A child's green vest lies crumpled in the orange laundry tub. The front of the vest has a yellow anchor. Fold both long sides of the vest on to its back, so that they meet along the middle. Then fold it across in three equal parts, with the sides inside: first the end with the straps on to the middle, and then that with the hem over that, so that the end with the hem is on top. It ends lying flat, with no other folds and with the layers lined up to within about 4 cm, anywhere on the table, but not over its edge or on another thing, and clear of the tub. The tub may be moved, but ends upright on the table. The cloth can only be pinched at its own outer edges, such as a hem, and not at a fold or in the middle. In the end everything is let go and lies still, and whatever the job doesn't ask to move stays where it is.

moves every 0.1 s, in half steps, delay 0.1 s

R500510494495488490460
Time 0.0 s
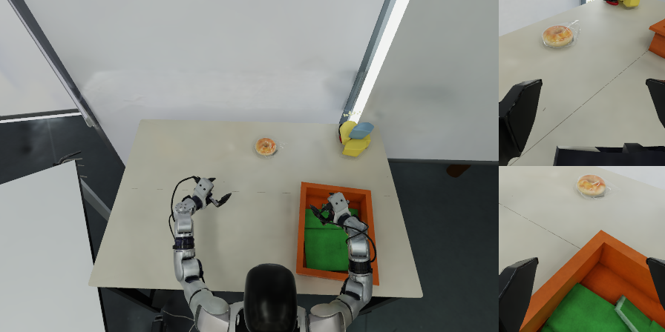C557 R565737373456542580586494551082e584736295 L479741386569527567569501428083e453736310

R499522488493474482460
R499530486491466477468
R499532486490464475487
R499532484490464475500
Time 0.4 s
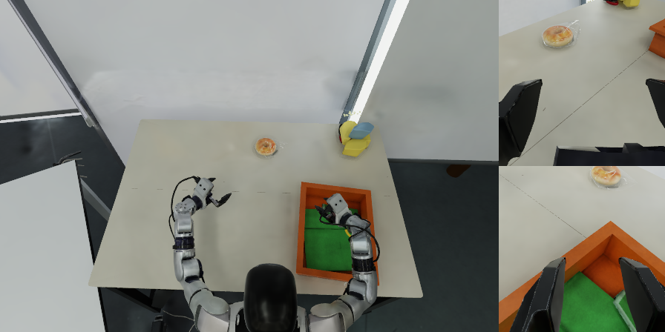C557 R565740371449549571577488563039e586733294 L479741386569527567569501428083e453736310

R501532484490464475500
R501532484490464475500
R503530484490464473500
R505532484490464473500
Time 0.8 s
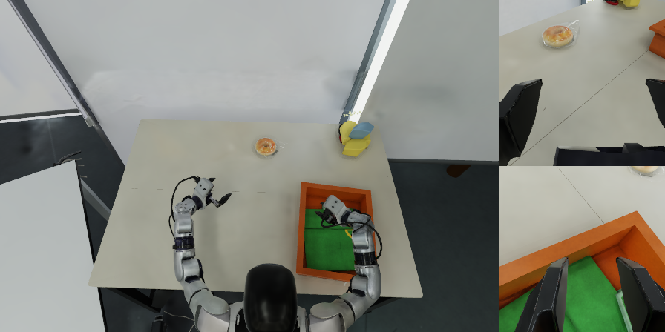C557 R563745368442561555558483580036e587728296 L479741386569527567569502428083e453736310

R507532484488464473500
R507532484488464473500
R507532482488464473500
R505532482490466475500
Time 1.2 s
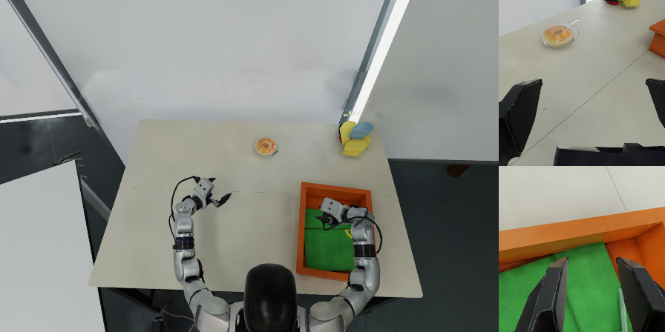C557 R563750365443573538535480592036e586725300 L479741386569527567569502428083e453736310

R505528484491472479500
R503524488493476482500
R504514494495486490500e496482508
R504512494495488490500e498480508
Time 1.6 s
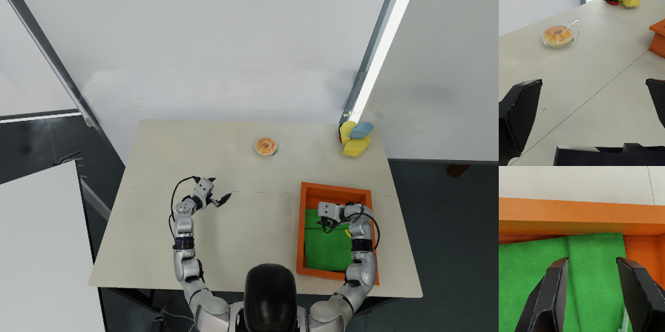C557 R564755363447581524516481597036e583723304 L479741386569527567569502428083e453736310

R500510492496486492500
R498514492495484490500
R500514492495482490500
R502508496498490492500
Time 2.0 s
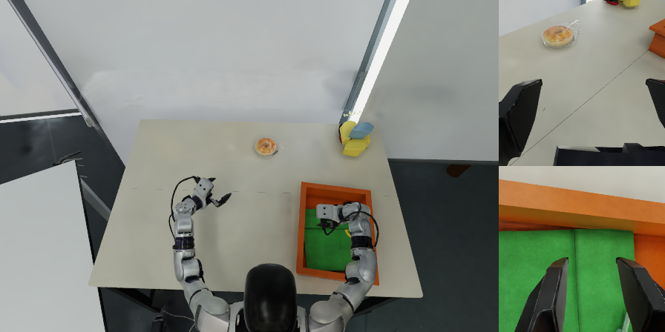C557 R564757361450585518506483598036e583721305 L479741386569527567569502428083e453736310

hold
hold
hold
hold
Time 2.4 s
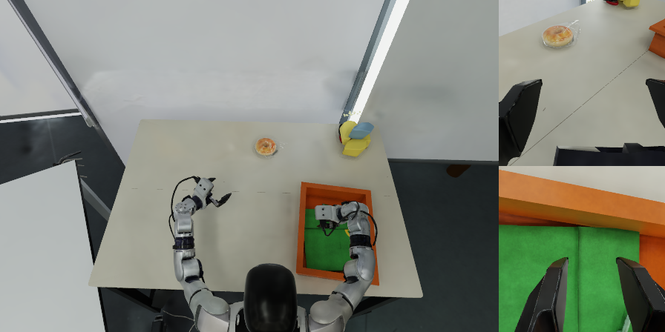C557 R564758361452586515502484599036e582721306 L479741386569527567569502428083e453736310

hold
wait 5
R494526504
R488548507
R490550507502500498500
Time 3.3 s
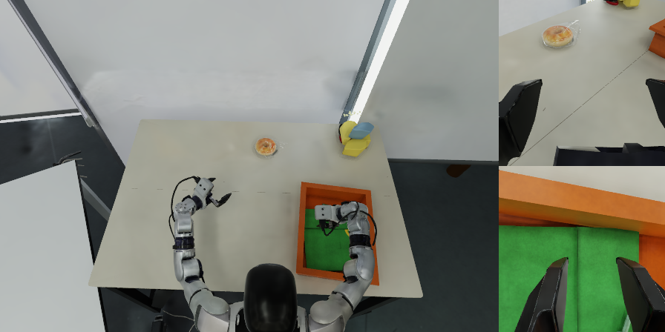C557 R563760361451586516503484599036e581722306 L479741386569527567569502428083e453736310

R494548502
R494542502
R494534500
R498530500
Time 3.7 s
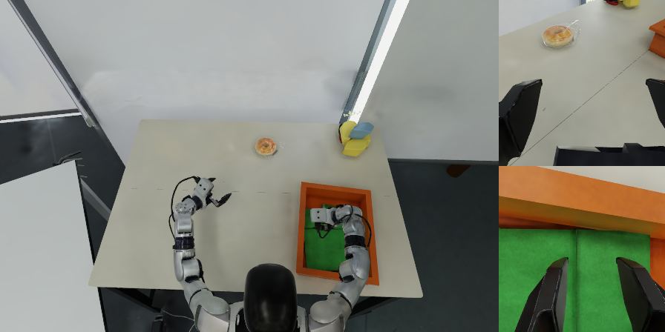C557 R561767362452586516503483598036e579725307 L479741386569527567569502428083e453736310

R496528498
R496528498
R498518498
R498520496
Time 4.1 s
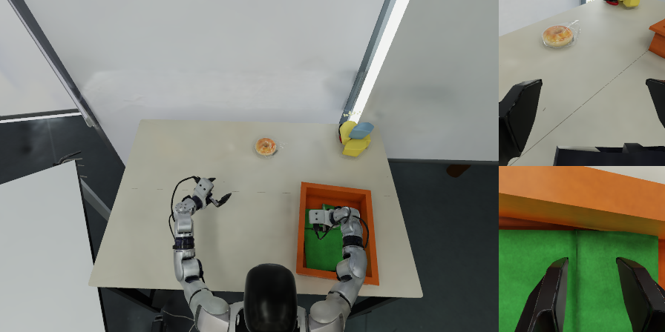C557 R561770363452586517503483598036e577726308 L479741386569527567569502428083e453736310

R496520498
R496522498
R498524496e496502502
R498514498e502498500
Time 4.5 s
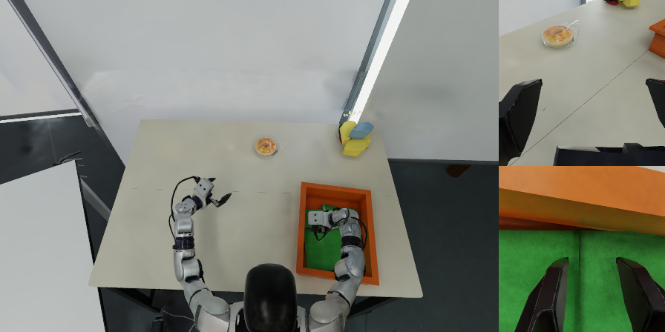C557 R561774362453587516503483599036e576727308 L479741386569527567569502428083e453736310

R494506498502500500464
R496502500502500502464
R496502500500500502479
R494504498498500502490
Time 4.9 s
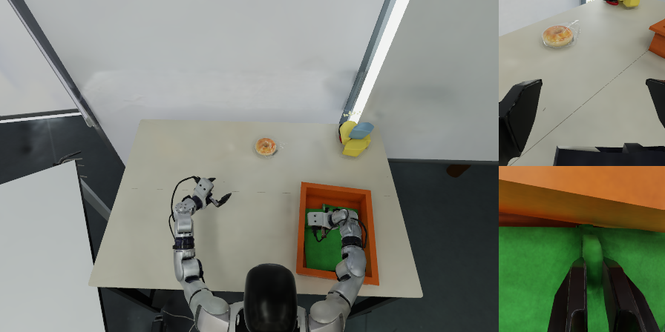C557 R561774362453587517503482598011e577726308 L479741386569527567569502428083e453736310

R494502498500498502490
R494500498500498502490
R496502498
R496502498
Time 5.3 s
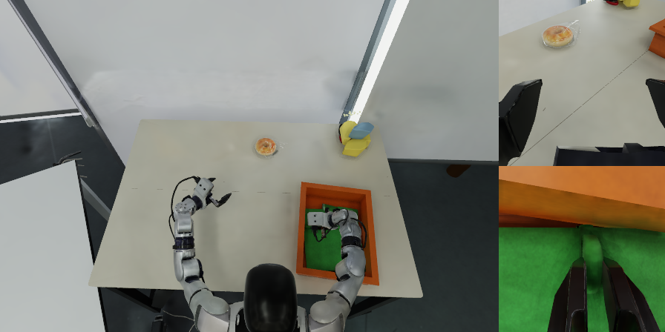C557 R561775362453587517504483598011e577726308 L479741386569527567569502428083e453736310

R496502500
R496502500
hold
R496498500
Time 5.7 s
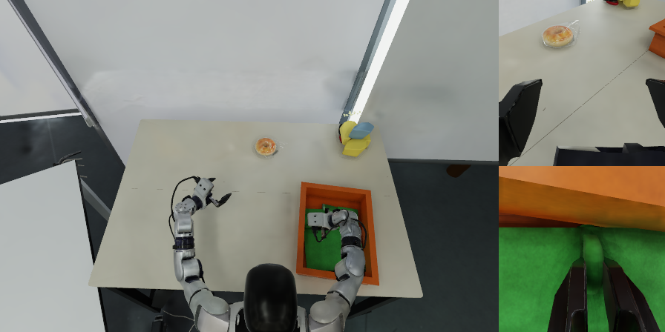C557 R561775362453587517504483598011e576727308 L479741386569527567569502428083e453736310

R496498500
R496498500
hold
hold
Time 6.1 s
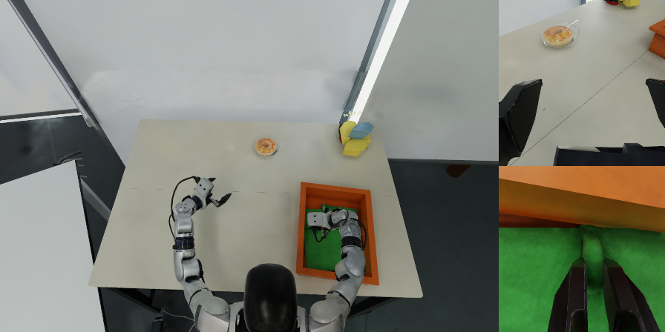C557 R561775362453587517503483598011e577726308 L479741386569527567569502428083e453736310

hold
R504468504
R509434510
R511402517510504499490
R513388523518510499490
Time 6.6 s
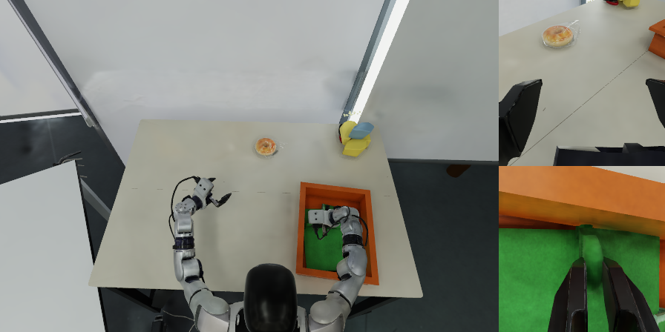C557 R561768363453586517502482598011e578724308 L479741386569527567569502428083e453736310

R512386527528514496490
R510384533532516498490
R510384539536514498490
R511382543536510498490
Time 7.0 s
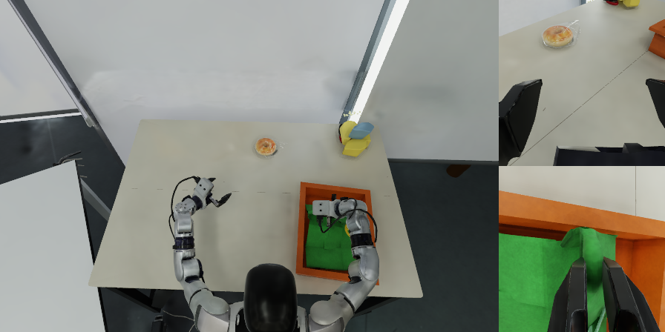C557 R562748368455583533506466594011e583716305 L479741386569527567569502428083e453736310

R514392541532508498490
R520402539528510496490
R523442525516510497490
R521476513506508498490
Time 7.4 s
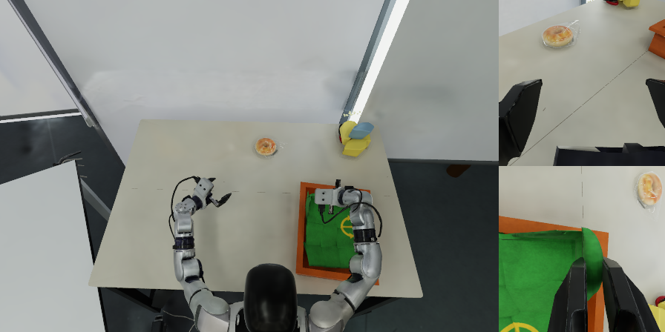C557 R561730375456576548507449586011e583710306 L479741386569527567569502428083e453736310

R518494505502506500490
R516492503502506500490
R516492503502506500490
R516494503502508500490
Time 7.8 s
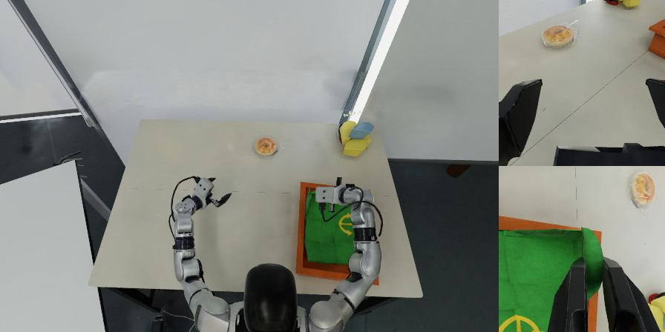C557 R561729375456575549507448585011e582710307 L479741386569527567569502428083e453736310

R514496503500506500490
R508496502
R504498502
hold
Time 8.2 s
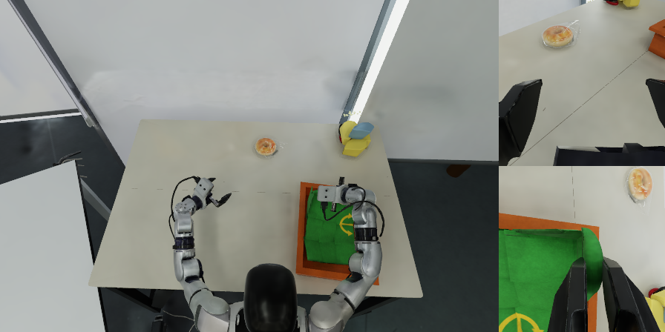C557 R563728376457575550509448585011e582709307 L479741386569527567569502428083e453736310

hold
hold
hold
hold
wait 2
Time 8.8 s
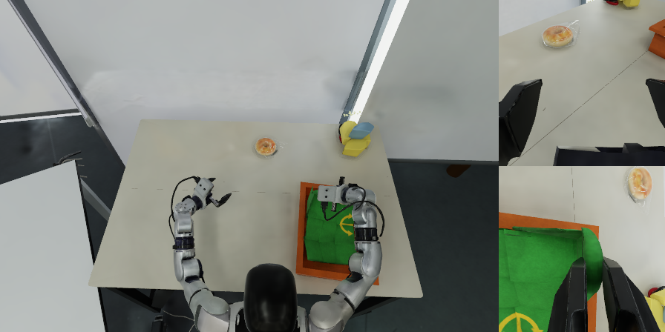C557 R563728376458575550509448585011e582709307 L479741386569527567569502428083e453736310

hold
hold
hold
hold
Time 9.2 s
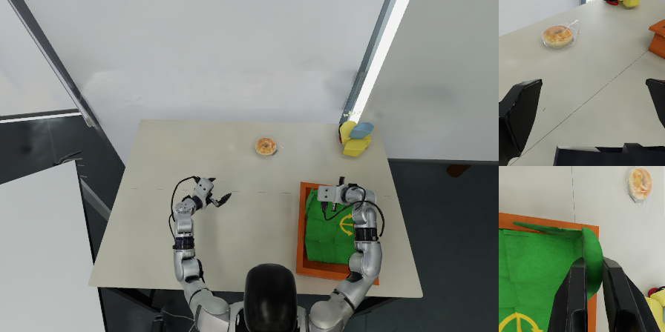C557 R563728376457575550509448585011e582709307 L479741386569527567569502428083e453736310

hold
hold
hold
hold
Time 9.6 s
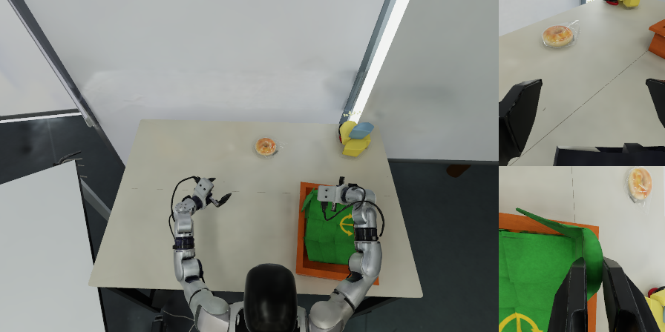C557 R563728376457575550509448585011e582709307 L479741386569527567569502428083e453736310

hold
hold
hold
hold
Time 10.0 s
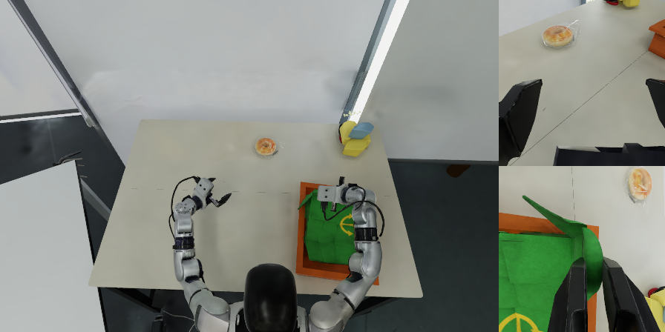C557 R563728376457575550509448585011e582709307 L479741386569527567569502428083e453736310

hold
hold
hold
hold
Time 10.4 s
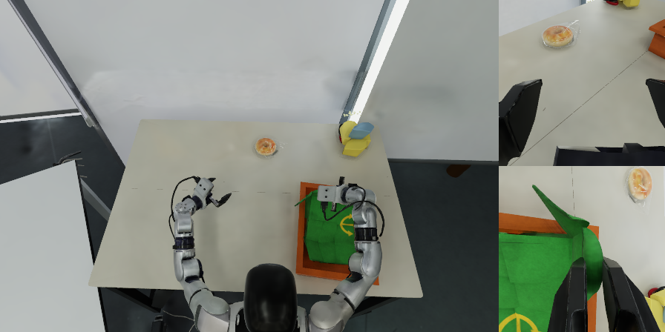C557 R563728376457575550509448585011e582709307 L479741386569527567569502428083e453736310

hold
hold
hold
hold
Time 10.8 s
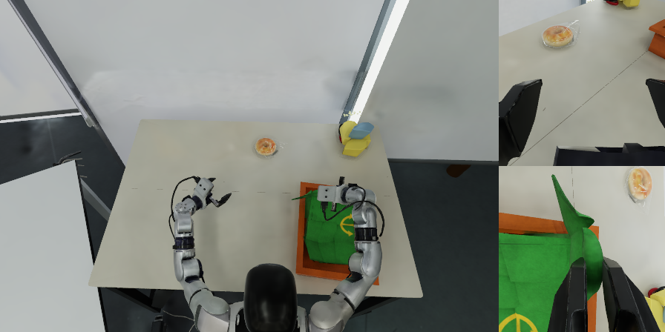C557 R563728376457575550509448585011e582709307 L479741386569527567569502428083e453736310

hold
hold
hold
hold
